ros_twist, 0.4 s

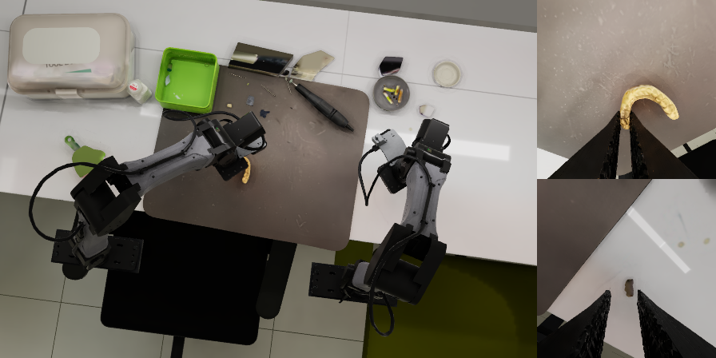R 271 -364 53, 6 11 -99, 63 -77 -5, 35. L 252 24 35, 0 -4 -100, -76 -65 3, 13. Camera 49 -103 1337, 13 2 -99, 13 -99 0

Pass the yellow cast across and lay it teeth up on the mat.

right_twist: {linear: {x: 0.002, y: -0.011, z: -0.028}, angular: {x: -0.11, y: 0.05, z: 0.07}}
right_gripper: {position: 0.036}
left_twist: {linear: {x: 0.000, y: 0.000, z: -0.001}, angular: {x: 0.00, y: 0.00, z: -0.01}}
left_gripper: {position: 0.000}
